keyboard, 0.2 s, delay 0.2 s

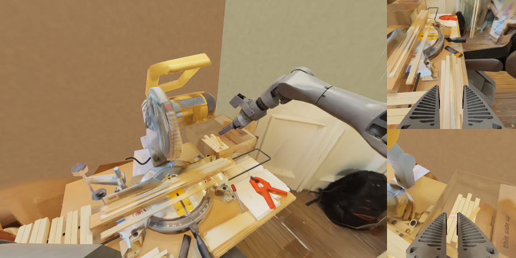R 148 449 657, -49 79 37, 60 0 80, 24. L -269 497 87, 58 74 32, 47 1 -88, 55. Base. Camera 636, 0 55 83, 100 0 0

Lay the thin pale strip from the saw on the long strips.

L> r1 w1 z5
